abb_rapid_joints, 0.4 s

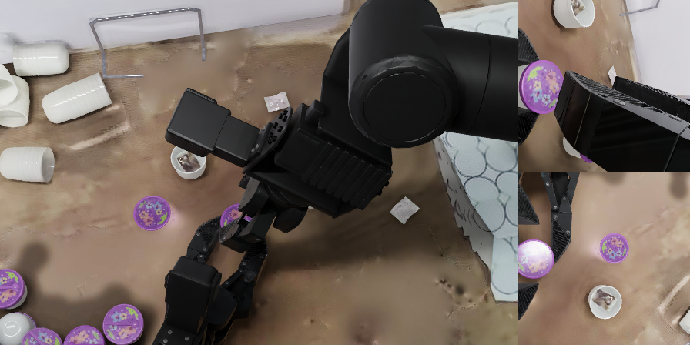R joints -70 -26 79 -98 -100 68 -33, 418 28 101, 19 29 -94, 85 -53 0, 57. L joints -31 46 -88 -102 49 -7 34, 414 35 18, 77 -47 -43, -52 -85 0, 43. Camera 157 61 828, 38 -8 -92, -19 -98 0
T_ROB_R: MoveAbsJ [-70.0,-26.3,78.8,-97.8,-99.7,68.3,-33.1], vmax, fine, tool0;
T_ROB_R: g_MoveTo 56.6;
T_ROB_L: MoveAbsJ [-31.4,46.4,-87.8,-102.5,48.5,-7.4,33.8], vmax, fine, tool0;
T_ROB_L: g_MoveTo 43.0;

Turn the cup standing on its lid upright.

T_ROB_R: MoveAbsJ [-68.1,-25.7,80.6,-96.2,-93.9,66.1,-29.0], vmax, fine, tool0;
T_ROB_R: g_MoveTo 57.9;
T_ROB_L: MoveAbsJ [-31.4,46.3,-87.9,-102.5,48.5,-7.3,33.8], vmax, fine, tool0;
T_ROB_L: g_MoveTo 58.2;
